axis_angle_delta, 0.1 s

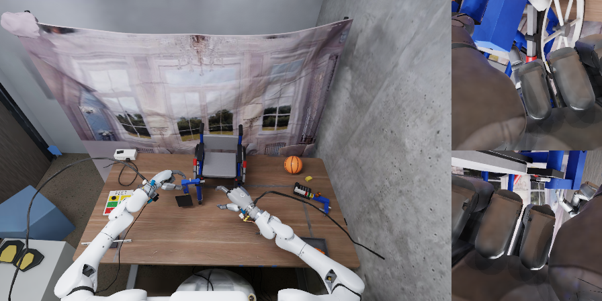R 519 -15 251, 37 67 -64, -80 -12 -59, 67, tips -63 -118 236, -60 -197 237, -25 -138 135, -4 -141 131, 14 -147 123. L 608 173 242, 9 -71 -70, 99 10 2, 47, tips -65 134 221, -65 193 223, -30 148 123, -9 149 120, 11 155 112. Camera -74 -9 1244, 67 -3 -74, -1 -100 3

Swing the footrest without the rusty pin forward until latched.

right position: 0.0 0.0 0.0; gripper: 7.0; thumb: 0.0 -0.1 0.0; index: 0.0 0.0 0.0; middle: 0.0 0.0 0.0
left position: 0.0 0.0 0.0; rotation: -0.84 0.43 -0.33 0.1; gripper: 4.9
